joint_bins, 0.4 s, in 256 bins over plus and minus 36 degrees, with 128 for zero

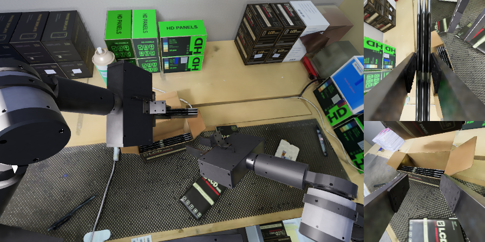R joints 151 -97 34 83 38 -68 -137, 501 20 153, 47 64 -61, 56 -75 -35, 48. L joints -154 -93 128 -77 -47 89 45, 566 109 233, 33 -53 -78, -92 0 -39, 19. Camera 334 91 630, 46 -6 -89, -5 -100 4

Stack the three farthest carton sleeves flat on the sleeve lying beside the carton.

114 136 147 148 130 125 150 141 134 129 120 116 125 123 153 0
